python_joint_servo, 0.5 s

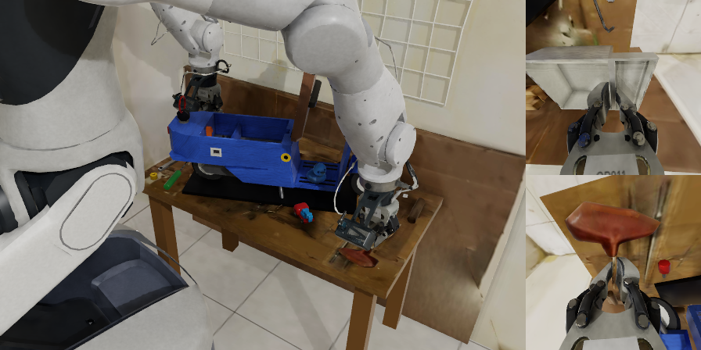R joints -20 -64 -58 -44 -140 -5 -33, 448 -356 19, 3 -7 -100, -11 99 -7, 4. L joints 19 -83 69 -40 96 -11 31, 461 256 62, 1 -1 -100, -28 96 -2, 8. Camera -219 -780 684, 54 64 -55, 76 -65 0
right.servo_j([-0.350, -1.116, -1.005, -0.759, -2.438, -0.083, -0.579])
right.gripper.move(0.004)
left.servo_j([0.336, -1.448, 1.206, -0.693, 1.681, -0.200, 0.546])
left.gripper.move(0.008)

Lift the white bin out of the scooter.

right.servo_j([-0.355, -1.115, -1.010, -0.757, -2.438, -0.085, -0.587])
right.gripper.move(0.000)
left.servo_j([0.368, -1.460, 1.207, -0.642, 1.684, -0.193, 0.558])
left.gripper.move(0.000)
